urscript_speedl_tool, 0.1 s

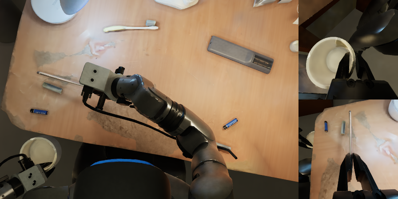R -84 807 75, -66 75 8, 28 14 95, 6. L -212 922 -139, 60 72 34, 48 2 -88, 12. Camera 852, 7 100 6, 100 -7 0

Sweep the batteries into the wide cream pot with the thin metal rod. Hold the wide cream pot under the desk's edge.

speedl(in_tool([0.000, 0.000, 0.000, 0.00, 0.00, 0.00]), a=5) # right
rq_move(255) # right
speedl(in_tool([0.055, -0.059, 0.002, -0.14, -0.02, 0.11]), a=5) # left
rq_move(255) # left
